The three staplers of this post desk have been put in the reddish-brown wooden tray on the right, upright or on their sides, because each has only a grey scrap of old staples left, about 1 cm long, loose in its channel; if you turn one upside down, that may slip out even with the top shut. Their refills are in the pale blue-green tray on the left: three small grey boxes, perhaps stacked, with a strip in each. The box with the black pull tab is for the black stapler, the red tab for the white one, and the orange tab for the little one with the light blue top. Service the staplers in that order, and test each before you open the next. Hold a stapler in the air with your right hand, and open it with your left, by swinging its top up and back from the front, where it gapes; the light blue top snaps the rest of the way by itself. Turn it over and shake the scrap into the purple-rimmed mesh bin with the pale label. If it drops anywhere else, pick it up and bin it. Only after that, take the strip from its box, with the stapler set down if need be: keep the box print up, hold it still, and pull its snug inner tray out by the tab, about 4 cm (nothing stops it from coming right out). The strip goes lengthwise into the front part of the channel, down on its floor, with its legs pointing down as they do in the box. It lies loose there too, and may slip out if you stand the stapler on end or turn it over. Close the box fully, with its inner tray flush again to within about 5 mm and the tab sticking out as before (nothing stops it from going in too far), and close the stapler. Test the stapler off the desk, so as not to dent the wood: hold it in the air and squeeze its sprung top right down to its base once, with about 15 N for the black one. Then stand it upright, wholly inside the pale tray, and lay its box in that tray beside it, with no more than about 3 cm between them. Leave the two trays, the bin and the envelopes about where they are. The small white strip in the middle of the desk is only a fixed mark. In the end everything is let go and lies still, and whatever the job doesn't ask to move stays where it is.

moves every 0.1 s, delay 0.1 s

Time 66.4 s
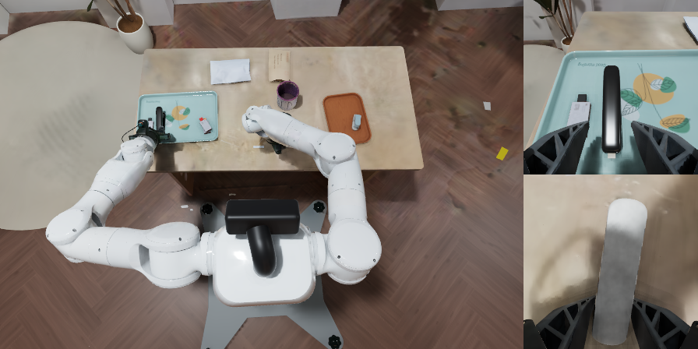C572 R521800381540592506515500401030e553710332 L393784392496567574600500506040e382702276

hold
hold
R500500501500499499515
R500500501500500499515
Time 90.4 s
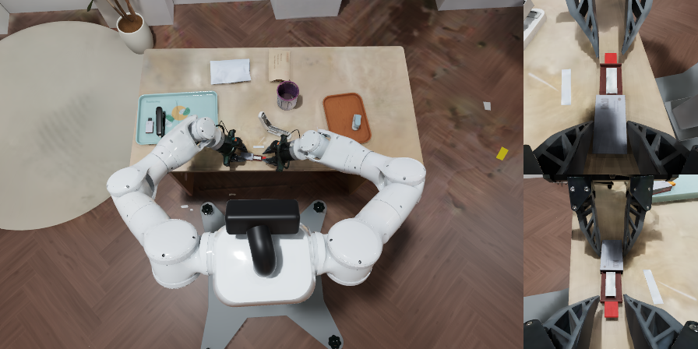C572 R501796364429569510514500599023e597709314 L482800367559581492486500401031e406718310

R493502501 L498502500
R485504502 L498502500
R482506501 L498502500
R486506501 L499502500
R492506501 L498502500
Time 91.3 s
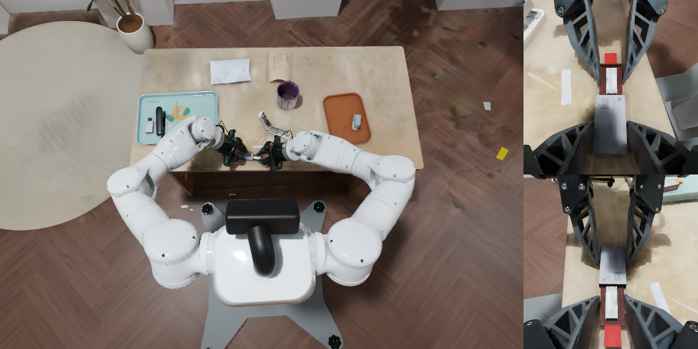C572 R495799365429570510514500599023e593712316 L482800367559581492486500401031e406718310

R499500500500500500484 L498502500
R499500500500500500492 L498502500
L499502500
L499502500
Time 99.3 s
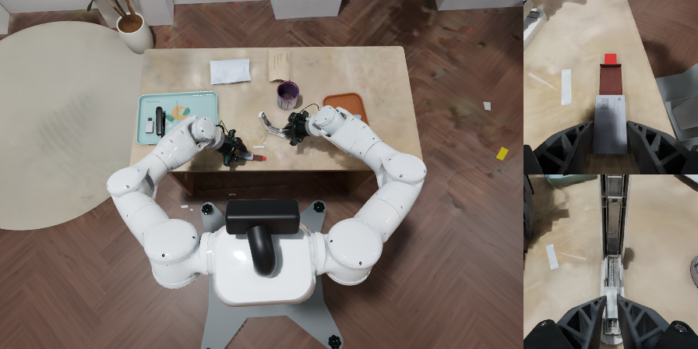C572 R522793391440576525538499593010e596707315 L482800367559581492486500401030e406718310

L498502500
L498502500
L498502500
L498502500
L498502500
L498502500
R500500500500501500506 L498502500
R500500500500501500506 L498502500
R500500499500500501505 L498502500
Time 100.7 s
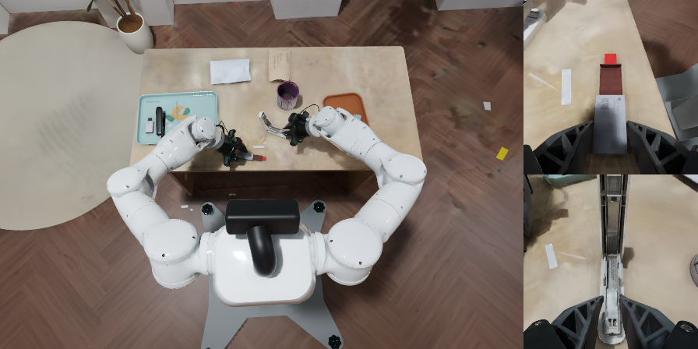C572 R522792391440576525539500592015e597707315 L482800367559581492486500401030e406718310

R489484482501495503507 L498502500
R475496462502490505507 L498502500
R465514447501486506512 L498502500
R460522443501485507509 L498502500
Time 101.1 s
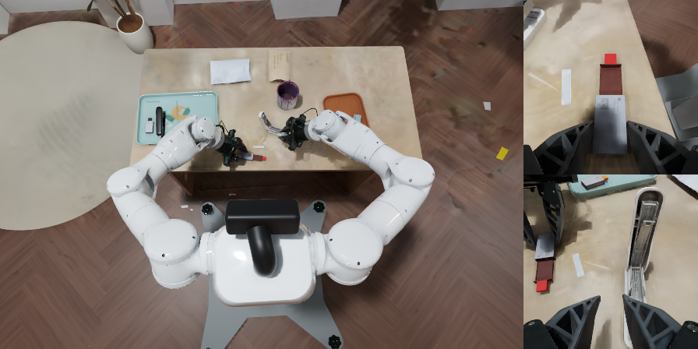C572 R516789382435573521530499595023e600707312 L482800367559581492486500401030e406718310

R465525452500488506509 L498502500
R469524461500490505505e493521496 L498502500
R480519480500495502500e492518499 L498502500
R487515493 L498502500
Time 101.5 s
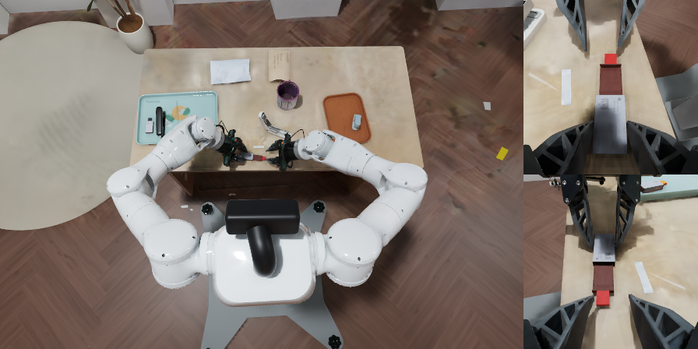C572 R504798365427568511515499599034e599712310 L482800367559581492486500401030e406718310

R494507502501500500475 L498502500
R498503500501499501475 L498502500
R499500499500499501485 L498502500
R499501499 L498502500
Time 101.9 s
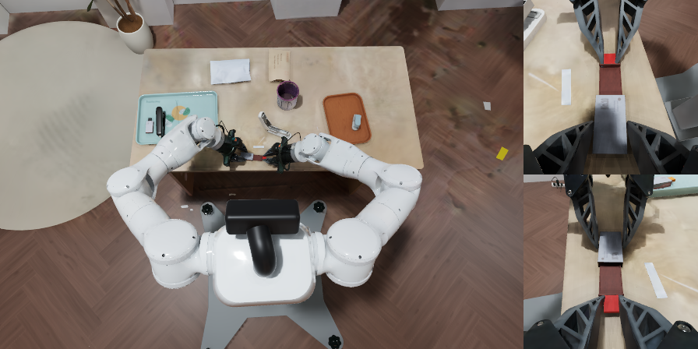C572 R502800365427567511514499599013e597715311 L482800367559581492486500401030e406718310

L498502500
L498502500
R499498499500500500505 L498502500
R499495499 L498502500
R493496500 L498502500
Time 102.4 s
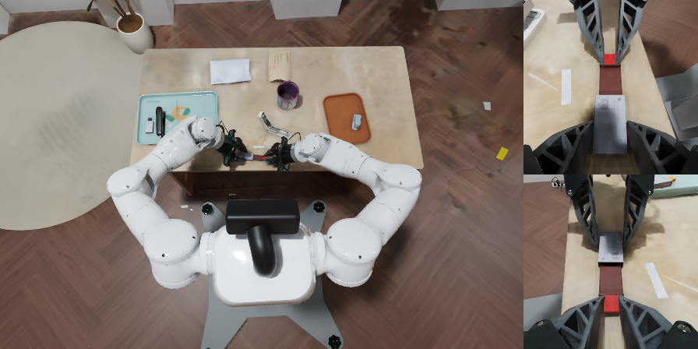C572 R501800364427567511514499599013e596715311 L482800367559581492486500401030e406718310

R486498503 L498502500
R480500504 L498502500
R480501504 L498502500
R484502503 L498502500
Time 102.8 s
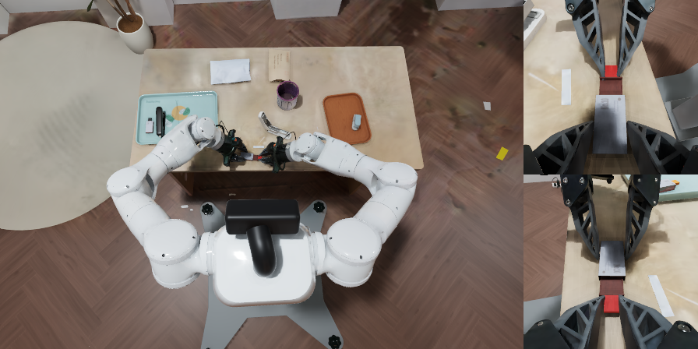C572 R496800365427567511514499599013e594716313 L482800367559581492486500401030e406718310

R487502502 L498502500
R493501501 L498502500
R498501500 L498502500
L498502500
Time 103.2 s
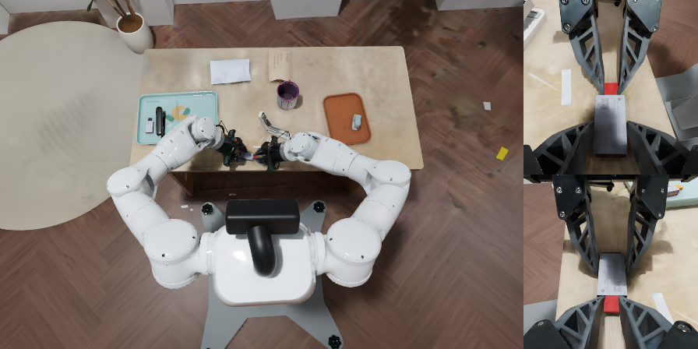C572 R492800366426567511514499599013e591718314 L482800367559581492486500401030e406718310

L498502500
L498502500
L498502500
L498502500
L498502500
R500501500500500500514 L498502500
R500501500500500500510 L498501500
R500500500500500500505 L498501500
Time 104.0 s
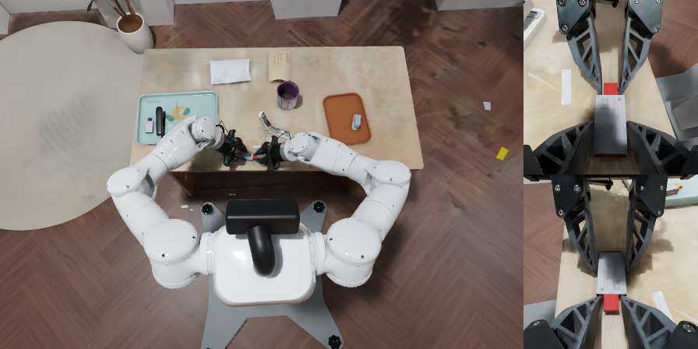C572 R492801366426567511515499599020e591718314 L482800367559581492486500401030e406718310

L499502500
L499502500
L498502500
L498501500
L498502500
R508486499 L498490500
R517473499 L498478501
R532461515501505500500 L481470519501481500490
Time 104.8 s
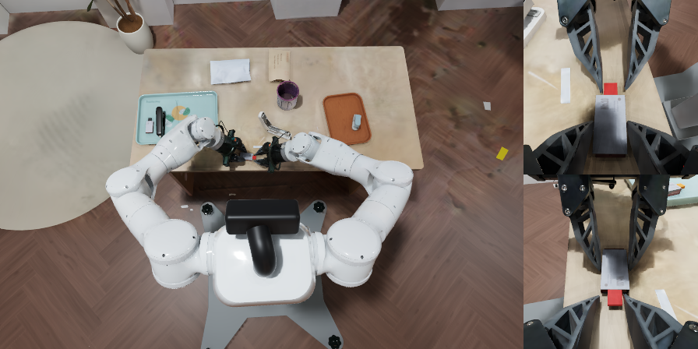C572 R494798364427567510514500599023e593716313 L482799367558581491487499401030e405717309

R541457527501508500500 L465470537501462500490
R550471537502510500500 L453480542501455500490
R554485541502511501500 L456486542501455499490
R554506540501512500512 L454492541500454499490
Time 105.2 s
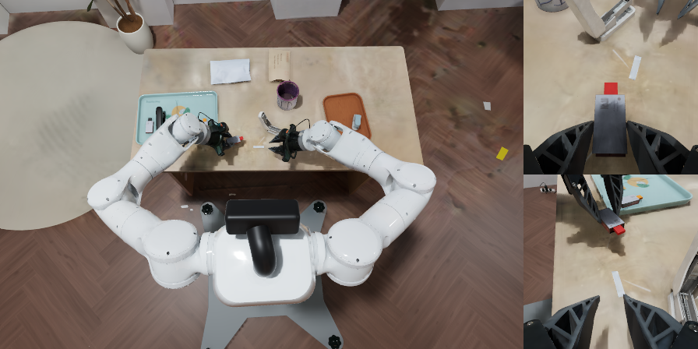C572 R511786374428567517524500597023e602709309 L467790382553581523540500408030e397715301

R551517539501512500512e500509494 L454493542500454499490
R537521526500508500516e496513497 L454495541500454499490e513530489
R524518518501506500510 L457496542501454499490e524537496
R510508510501503500506 L456500541501454498490
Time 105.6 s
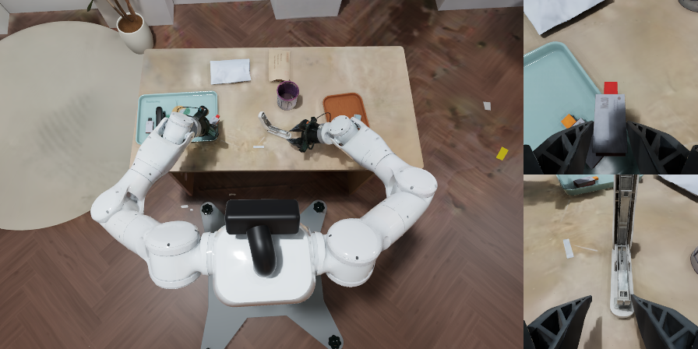C572 R529793387431567528537500593042e603711307 L444788402521581554593501463031e401725296

R504502505 L454502542500453499490
R499498503 L458508538500457498490
R500498503 L465512535501461497490
R500498503 L478518522500477498490
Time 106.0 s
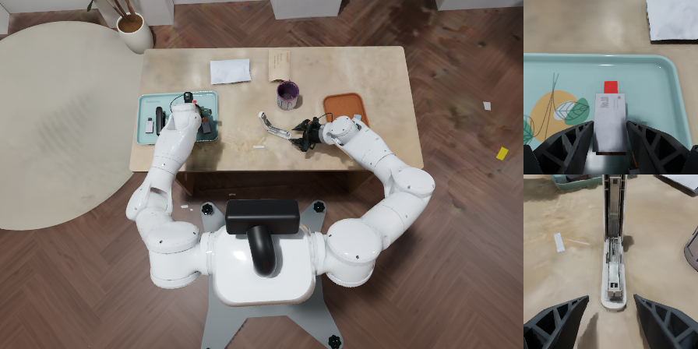C572 R530795388432568528538500593043e602712307 L427791415489581558598501518031e416735302

R500498502 L494522510500492499490e510495513
R500498502 L496518503e500495506
R500498501 L499512501
L499503502
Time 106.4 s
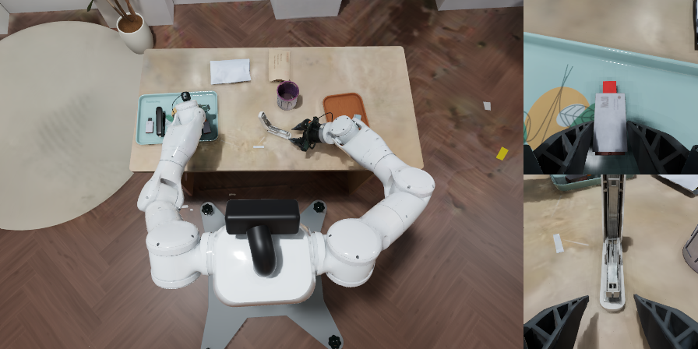C572 R530794388432567528538500592043e602712307 L424799419481581555595501531031e422735307

hold
L501499502
L501499502
L501499501
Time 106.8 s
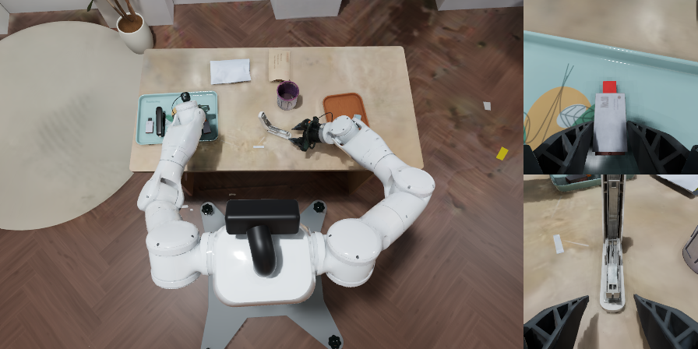C572 R529794388432567528538499592043e602712307 L423800419481581555595501531031e422735307

L501499501
L501499501
hold
R493509503 L501499500500500499514
R487518506 L501499500500500499512
R485519504 L502481495500500500509
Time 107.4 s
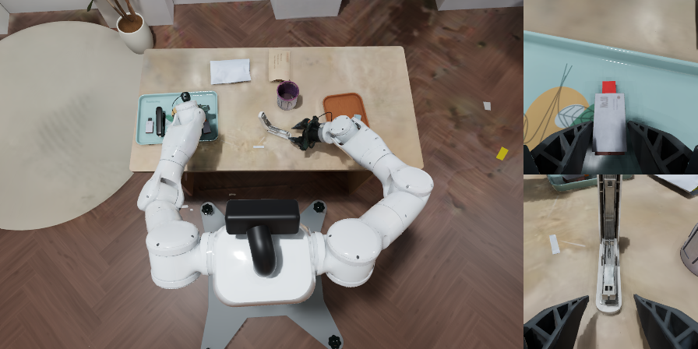C572 R528796390432567529538499592043e601713308 L424799420482581556595500531037e422735307

R489516502 L504464489500501500500
R494509501 L521452481506518501494
R497505498 L537451472510534501494
R500502499500499500474 L547457464511543501488e436469461
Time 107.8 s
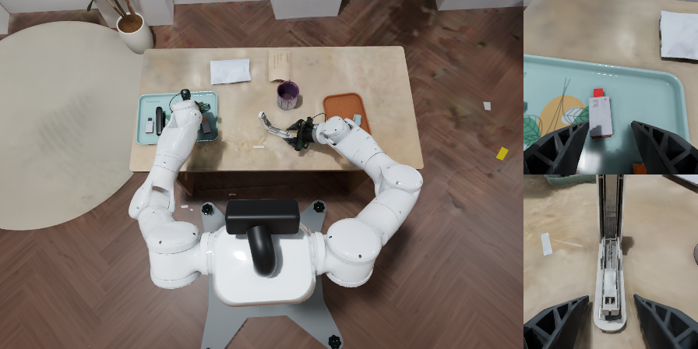C572 R525800391432567529538499592043e597716311 L430784414492578562599499515038e413734300

R499502498500499500474 L551459463512547500492e440454469
R499502498499500500485 L549461462512548498488
R499502498499500500489 L549460463511547496492
R499491498499500500489 L548459463509547494488
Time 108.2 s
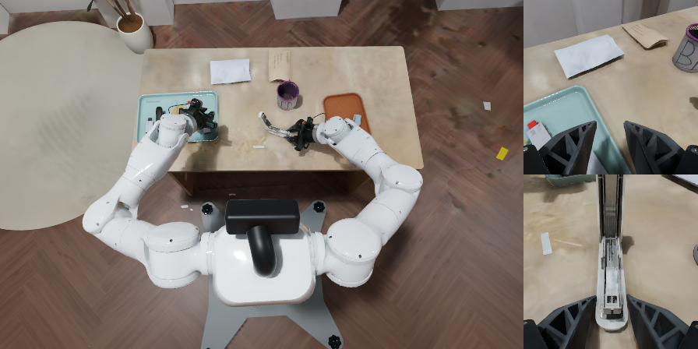C572 R525800391432567529538499592029e597715310 L455765398546563562581499441022e392718289

R499480498500499500489 L547459464508546492491
R489465493502491510490 L544459468507545491489
R480456488504484518490 L544460469505545490494
R478458485505480522490 L535467479503534491500
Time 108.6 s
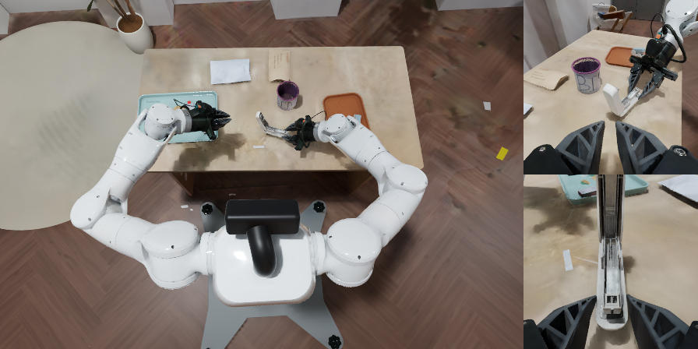C572 R521791387423560522529502596029e598714310 L473750383582551526531499405009e391712292

R476459484505478524490 L524476488502523493500
R479469487504482519490 L511489495501511497500
R484477491503487514490 L503497501
R492487497502494508490e490510503
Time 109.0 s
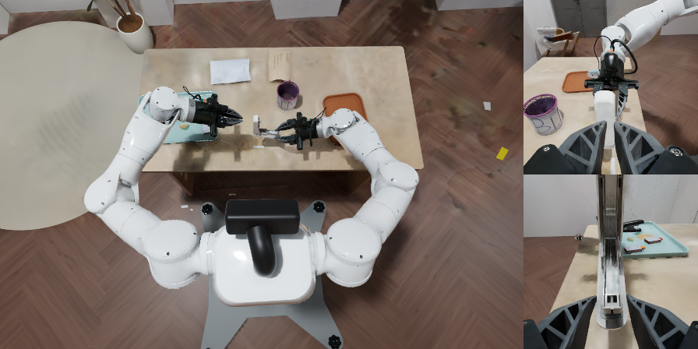C572 R511776379406534499499500600029e594716313 L482742378590544503503500400007e396713302

R498496502e496506499
R501498502
R500498501
R500498501
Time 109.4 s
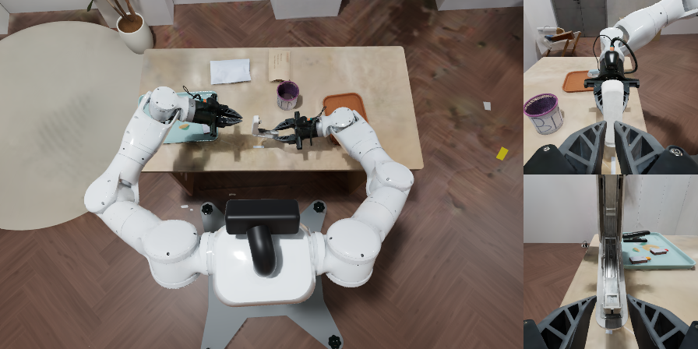C572 R510774379405530497496499600029e591718314 L482742378590544503503500400007e396712302

R500498501
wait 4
L513500500500500503500
L526500500500500507500
L541496499501501512500
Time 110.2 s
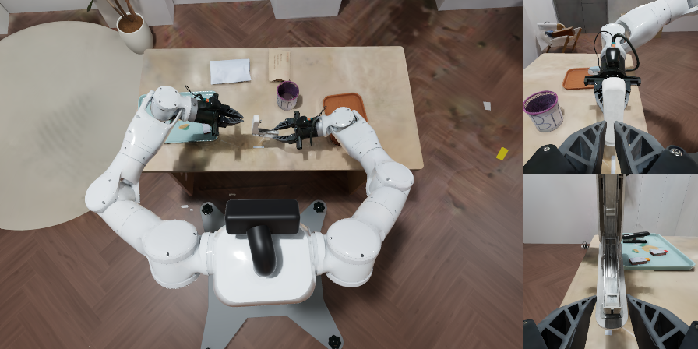C572 R510774379404529497496499600029e591718314 L487743379587549503504499400007e399712306

L547495500501500517500
L549501500501501518500
L547510500501502518500
L540524500500501519500
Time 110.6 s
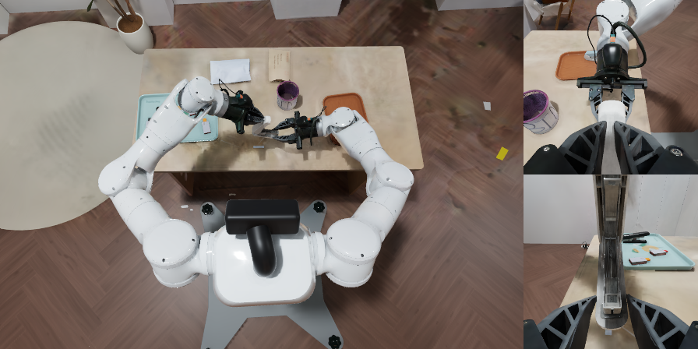C572 R510774379404529497496499600029e591718314 L505745379571570503504500400007e409710316

L534532501500501519500
L522533501500500516500
L513528500500500513500
L505522501500500509500
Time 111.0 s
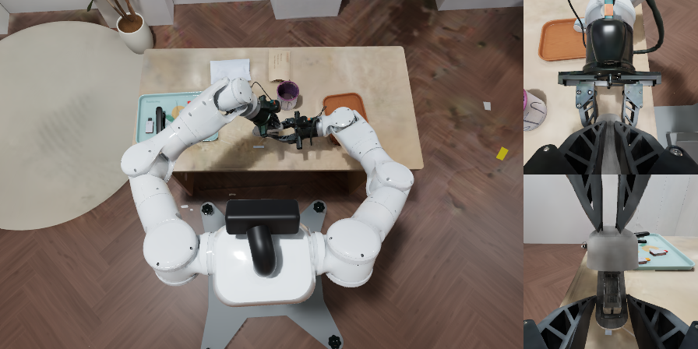C572 R510774379404529497496499600029e591718314 L515756379555584502504500400007e420708325

L502517501500500506500
L499509502500499503500
L500503501
L492493500500500502515
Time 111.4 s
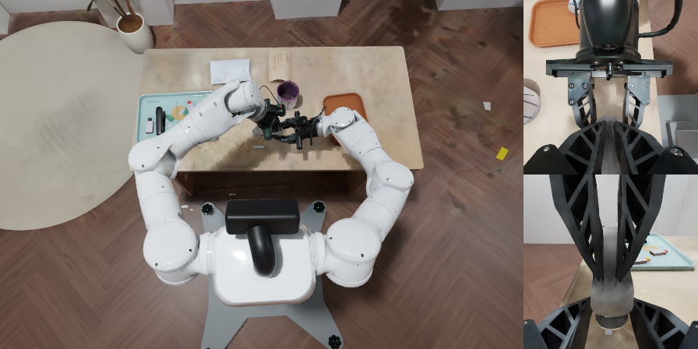C572 R510774379404529497497499600029e591718314 L516762379548587502504500400007e424707327

L483486500500500503515
L471495501501500505526
L465509501501500508519
L478523499500500506514
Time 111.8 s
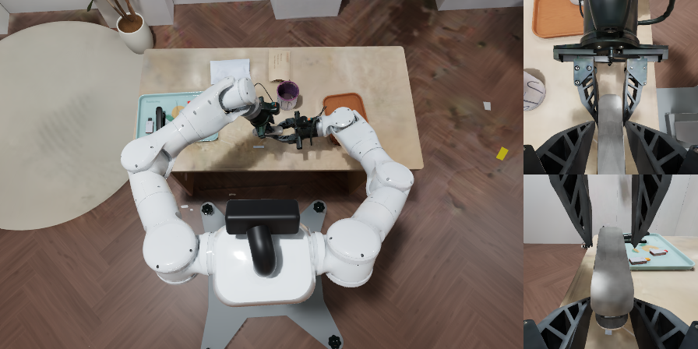C572 R510774379404529497497499600029e591718314 L505761379541591502504500400038e421704327

L495529499500500503505
L503527499
L506520499
L503509500500500500475
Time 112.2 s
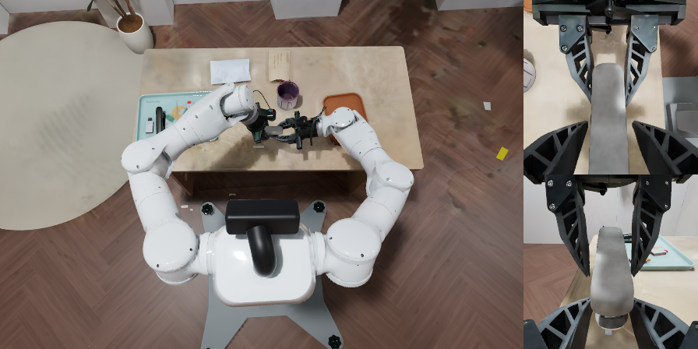C572 R510774379404529497497499600029e591718314 L505769379539592502504500400042e420706326

L501504500500500500475
L500500501500500500485
L500500500500500500489
L500500500500500500489
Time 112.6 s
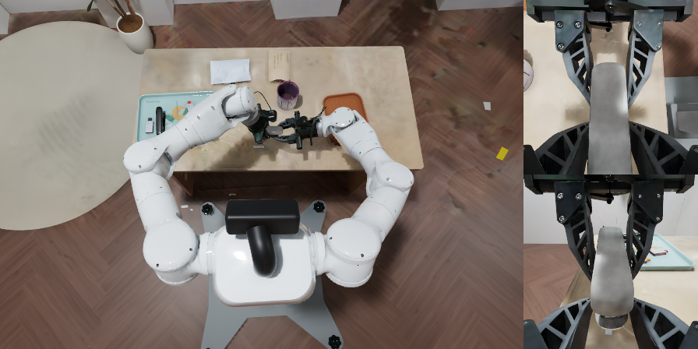C572 R510774379404529497497499600029e591718314 L505771379539592502504500400029e421707326

L500500500500500500489
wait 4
R500500500500500500516
R500500500500500500516
R514496501500500500508
R527492501
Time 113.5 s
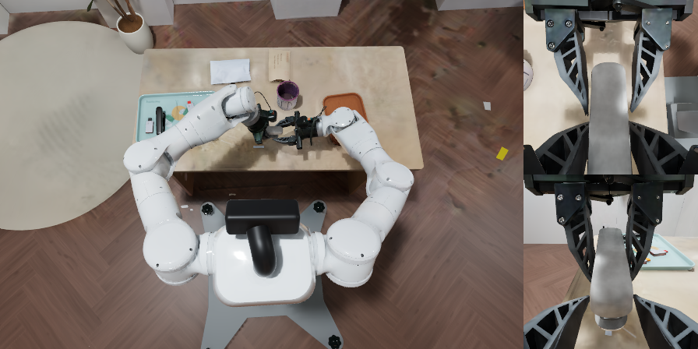C572 R511773379404529496496499600042e592718313 L505771379539592501504500400029e421707326

R528490502493504502521 L498499501500498499490
R519490501487507505523 L495497502501495498490
R503490498475512511528 L489495505502489495490
R491490497464516516517 L485493505502486493490
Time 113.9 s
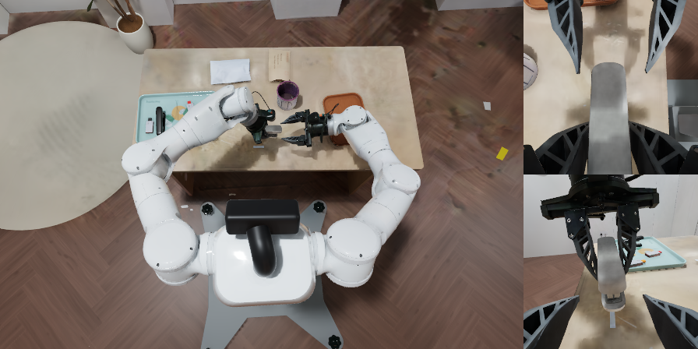C572 R518768380402522500503514599066e595717311 L504770380541591505510501400029e419708324

R482490497458518519509 L481492506502483493490e476511480
R480489500455520520500 L481491506502482492490e477512478
R478489503454520521500 L480491507503482492490
R475489504455519521500e505521471 L480491506503482492490
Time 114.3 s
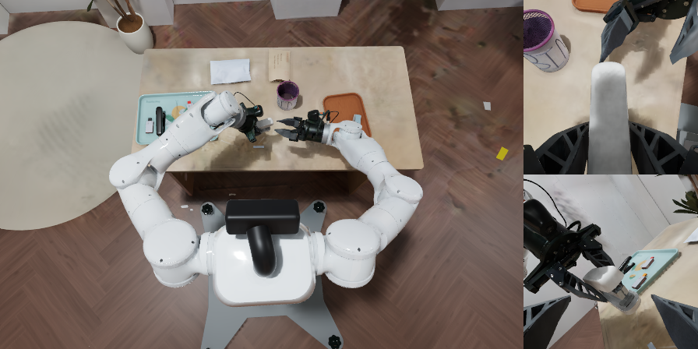C572 R512762382403501523517571568078e598722304 L496767383547586519534502406029e410713316

R476491506458518520500e501522473 L482491505502483492490
R478491508461517519500 L483493505502484493490
R476495509471512515500 L486495504502488495490
R474496509480508511500 L490496502501492496490
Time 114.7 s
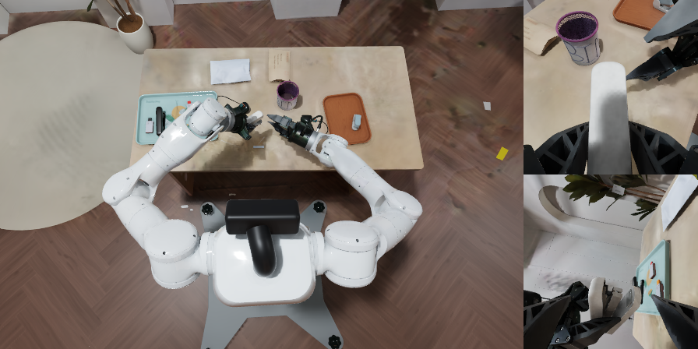C572 R503759387413498550504599512078e598729295 L489764386549580534556501417029e404719307

R473499514490504505500 L495497501500496498490
R471499516497501502500 L498499500e494490501
R483499511500500500489 Le495490502
R494501503500500500489
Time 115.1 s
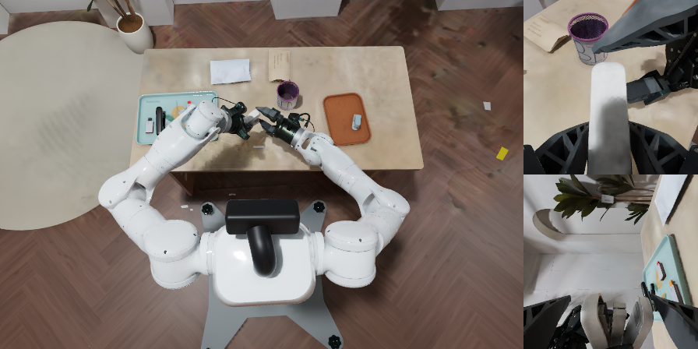C572 R493758393416498555497600499076e592734298 L487763386549579536560499420029e402718305

R500503500500500500493
hold
hold
hold
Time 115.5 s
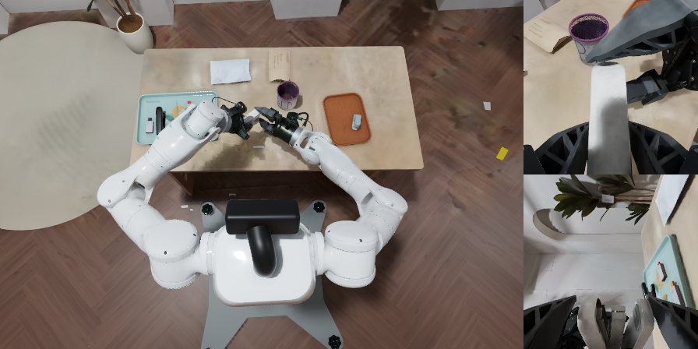C572 R492758393416498555497600499067e591734299 L487763386549579537560500420029e402717305

R500501499499500500487
R500501500500500500487
R499501499500500500481
R499502499500500500485 Le495488503
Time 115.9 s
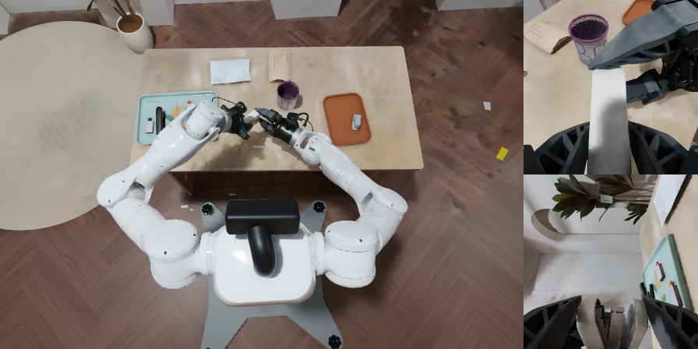C572 R492759393416499555498600498055e591734298 L487762386549579537560500420029e402717306

R498502499500500501481 Le494485504
R498501499500500501485
R498501499500499500485
R499500499500499500485
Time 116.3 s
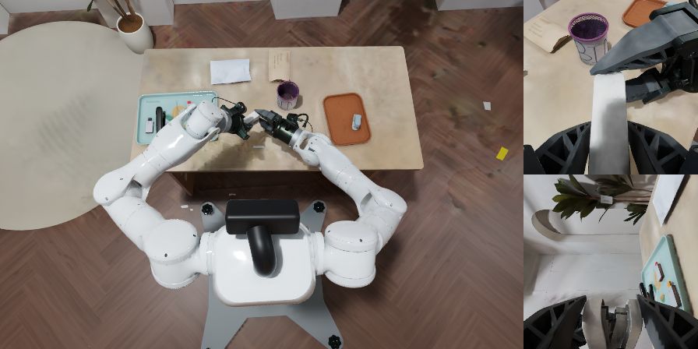C572 R492760393416499555497600498048e591734298 L487763386549579536560500420029e401714306

hold
hold
hold
hold
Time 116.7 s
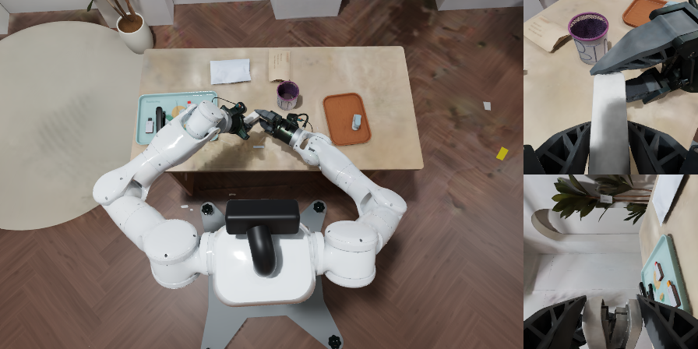C572 R492760393416499555497600498048e591734298 L487763386549579536560500420029e400714307

hold
hold
R499500500500500500509
R499499500
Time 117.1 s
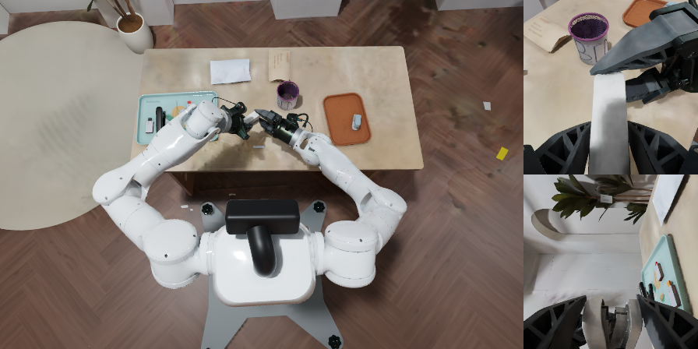C572 R492760393416499555497600498048e591734299 L487763386549579536560500420029e400713307

R499497500500500500514
R500496500500500500508 Le496488503
R502497501500501500517 Le495485504
R503499502500501499512
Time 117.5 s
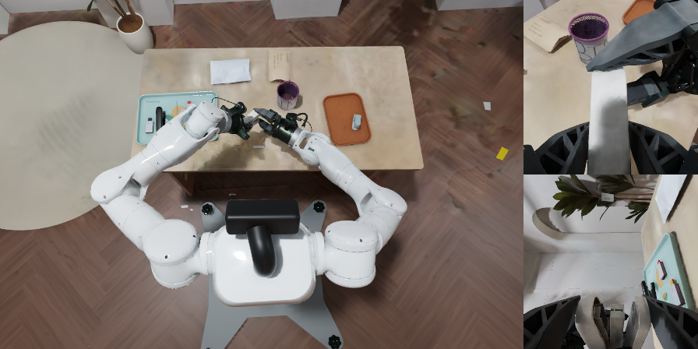C572 R491758392416498554497600499061e591734298 L487763386549579536560499420029e400712307

R520501493500501499510
R537503483
R557514486499504486500 L484505507501492499490e492490495
R568520492500506475500 L468510515502485498490e487492488
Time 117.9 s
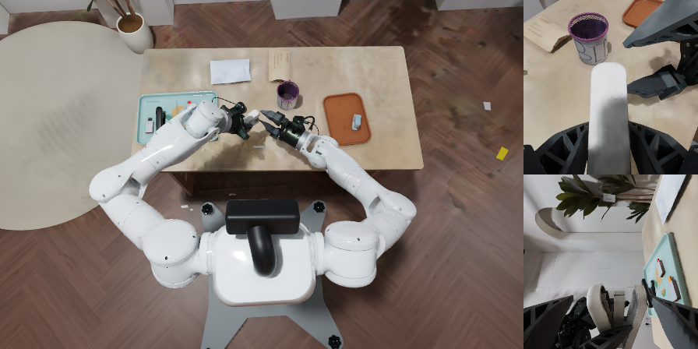C572 R500759388416501554500600499073e598730294 L487763387549579538562500421029e399711307

R576518501502508469492 L449517522502477499490
R575522503501509465492e529467477 L441521525502472498490
R574520506502509464490e522470480 L435523527502471498490
R574519506502509466494 L435523527502471498490
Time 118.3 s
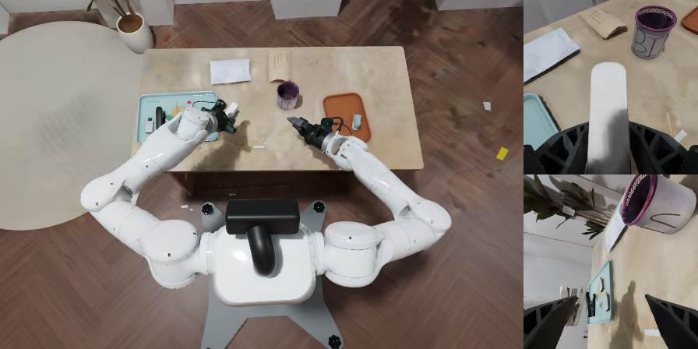C572 R533769388434540564550586498063e612715284 L463770398533575557587500450029e395712300

R575520505501508465491 L435522527503470498490
R575519506501508465494 L435522526503470499490
R575519506502509465491 L435523526503470499490
R575520505502509465494 L437522527504471499490
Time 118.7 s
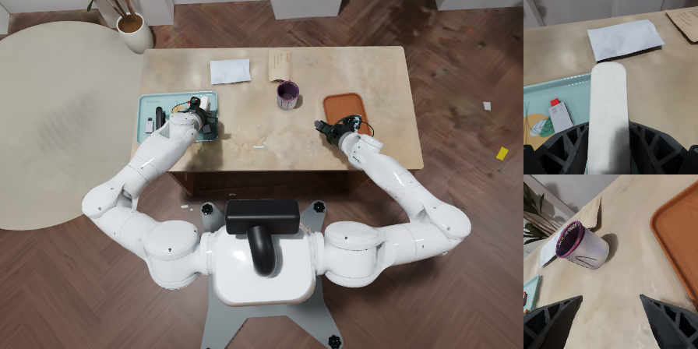C572 R559776390464562570583556493054e617707281 L440777408510571569599500486029e395716297

R573520504501508466491 L438523526503471500490
R573519504501508466494 L439523525503471501490e523522513
R557515503501507474494e496511500 L457527518502480501490e523521511
R539512501500505483500e496512500 L473533510501488500490
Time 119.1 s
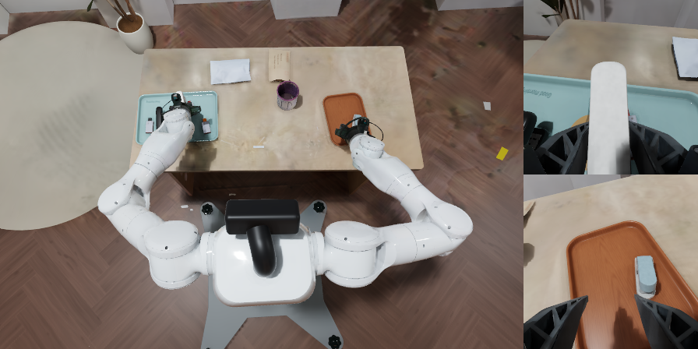C572 R587784392504568573598511485044e617707281 L416786418482567572597500524029e402723300

R522507500500504492500 L487530504500494500490
R510502500500502497500 L495525500
R504500501 L499517500
R504500501 L499512500
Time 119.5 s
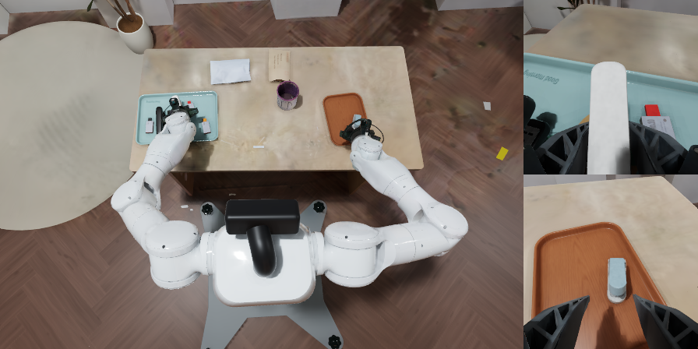C572 R594786392514567573598500482042e616709281 L411797420477567570595500532029e407727303

R504500501 L499506500
R505500500 L499504499
R503499500 L500504498
R503500500 L500504498
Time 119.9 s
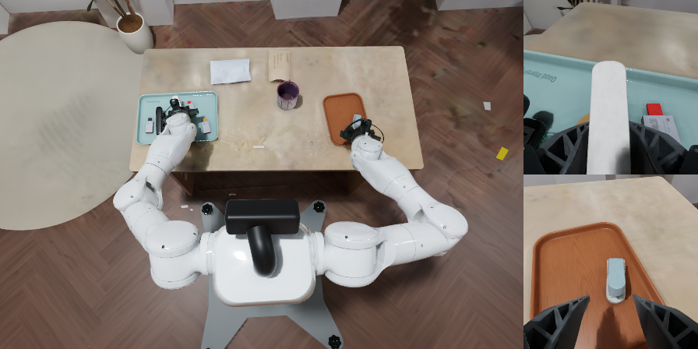C572 R594786392514567573598500481042e616709281 L411798421476566571595500532029e408728303

R502500500 L500504497
L500504497
L500504498
L500504498
R503512506 L500503497499500500514
